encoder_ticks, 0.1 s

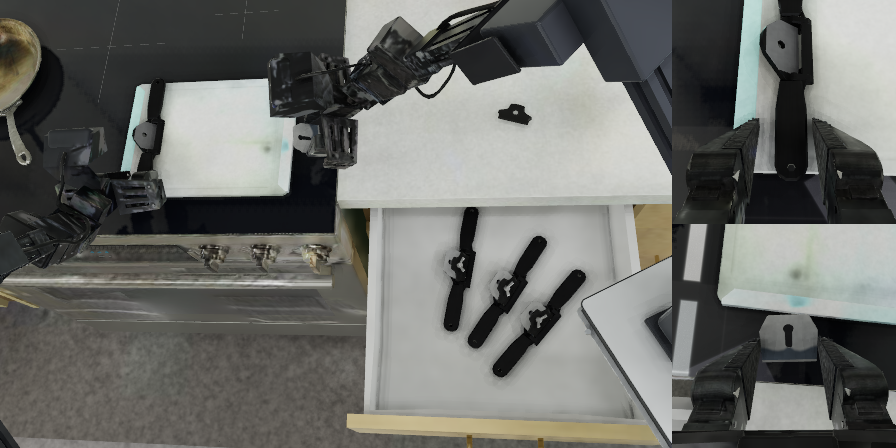R joints 22 42 9 80 20 -123, 471 -37 67, 35 50 -79, 91 -39 16, 44. L joints -2 52 4 58 -22 -36, 567 223 26, 65 -33 -68, -45 -89 1, 39. Camera 2 3 850, 39 -2 -92, -42 -90 -16
2297,2526,2155,2954,2275,646,44,2029,2640,2099,2712,1800,1635,39

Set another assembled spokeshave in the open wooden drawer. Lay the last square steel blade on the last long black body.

2297,2526,2155,2954,2275,646,40,2029,2642,2099,2713,1796,1638,37
